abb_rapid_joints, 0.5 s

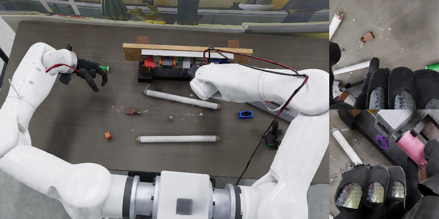R joints 27 -73 -45 -104 -157 -30 -45, 507 -68 232, 97 1 -23, 23 1 97, 16, tips 10 -142 200, 8 -163 191, 2 -128 109, 15 -127 98, 24 -125 89. L joints 25 -22 -14 -76 -10 -29 -56, 415 331 186, -67 -46 -59, 72 -17 -68, 49, tips -27 128 196, -16 186 192, -18 123 105, -6 123 92, 0 126 80. Camera -41 48 1253, 34 1 -94, 7 -100 1
T_ROB_R: MoveAbsJ [27.0,-72.6,-45.3,-104.0,-156.5,-30.4,-45.4], vmax, fine, tool0;
T_ROB_R: g_MoveTo 16.0;
T_ROB_R: Set_thumb [9.9,-141.7,200.2];
T_ROB_R: Set_index [7.8,-163.0,191.3];
T_ROB_R: Set_middle [2.3,-128.3,109.4];
T_ROB_R: Set_ring [15.1,-127.2,97.9];
T_ROB_R: Set_little [24.3,-125.1,89.4];
T_ROB_L: MoveAbsJ [25.3,-22.3,-14.5,-76.4,-9.8,-29.0,-55.6], vmax, fine, tool0;
T_ROB_L: g_MoveTo 48.9;
T_ROB_L: Set_thumb [-27.0,128.3,196.3];
T_ROB_L: Set_index [-16.4,185.6,192.3];
T_ROB_L: Set_middle [-18.2,122.7,104.8];
T_ROB_L: Set_ring [-6.1,123.0,92.5];
T_ROB_L: Set_little [-0.3,126.0,80.1];

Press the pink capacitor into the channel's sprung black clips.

T_ROB_R: MoveAbsJ [26.4,-73.3,-45.6,-101.0,-157.0,-28.6,-45.8], vmax, fine, tool0;
T_ROB_R: g_MoveTo 0.0;
T_ROB_R: Set_thumb [9.8,-141.9,200.2];
T_ROB_R: Set_index [7.8,-163.0,191.4];
T_ROB_L: g_MoveTo 50.2;
T_ROB_L: Set_index [-16.3,185.4,192.2];
T_ROB_L: Set_ring [-6.0,123.0,92.6];
